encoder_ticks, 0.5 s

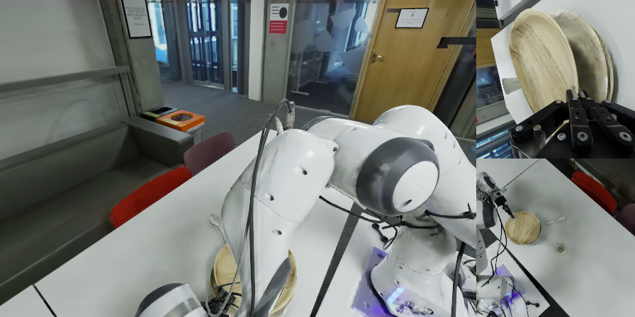R joints 49 49 11 -91 -32 86 77, 345 338 73, -2 -82 -57, 5 57 -82, 3. Camera 131 587 717, 53 -67 -52, -79 -62 1
2606,2601,2171,1011,1683,3032,2926,3

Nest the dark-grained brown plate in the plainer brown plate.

2608,2633,2165,1036,1682,3052,2949,20
